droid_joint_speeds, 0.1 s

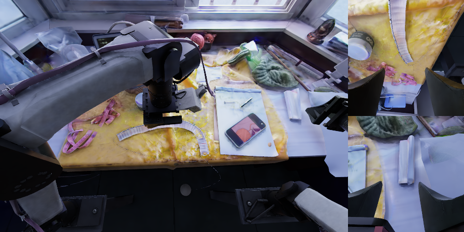R joints -50 67 31 3 -35 -17, 272 -514 114, 88 -16 -44, -20 -98 -5, 66. L joints -49 121 117 -86 -1 37, 262 61 135, 0 1 -100, -100 -7 0, 70. Camera 55 4 547, 44 -3 -90, -4 -100 2

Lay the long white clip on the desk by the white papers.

done
